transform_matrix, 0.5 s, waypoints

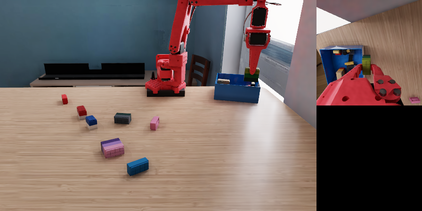R 86 194 91, 0 0 -100, 96 -30 0, 16. Camera 653 -26 238, -92 1 -38, 1 100 0
matrix: 0.295 0.955 0.000 0.086 0.955 -0.295 0.003 0.194 0.003 -0.001 -1.000 0.091; gripper: 0.016

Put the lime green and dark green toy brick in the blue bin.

matrix: 0.297 0.955 0.000 -0.001 0.955 -0.297 0.007 0.196 0.007 -0.002 -1.000 0.086; gripper: 0.000
